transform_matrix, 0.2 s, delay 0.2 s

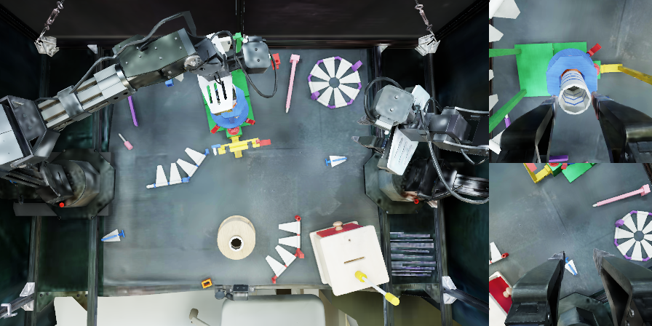R 93 -241 301, 22 47 -85, 92 -40 1, 30. L 206 30 231, 6 -27 -96, -98 -20 -1, 36. Camera -20 6 857, 9 -2 -100, -1 -100 2
right matrix: 0.338 0.916 0.215 0.093 0.785 -0.400 0.473 -0.241 0.520 0.009 -0.854 0.301; gripper: 0.030
left matrix: 0.185 -0.981 0.061 0.206 -0.941 -0.195 -0.275 0.030 0.282 -0.006 -0.960 0.231; gripper: 0.036

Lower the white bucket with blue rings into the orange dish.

right matrix: 0.339 0.916 0.214 0.093 0.785 -0.401 0.472 -0.241 0.519 0.008 -0.855 0.301
left matrix: 0.183 -0.981 0.057 0.205 -0.945 -0.192 -0.266 0.032 0.272 -0.005 -0.962 0.226; gripper: 0.000
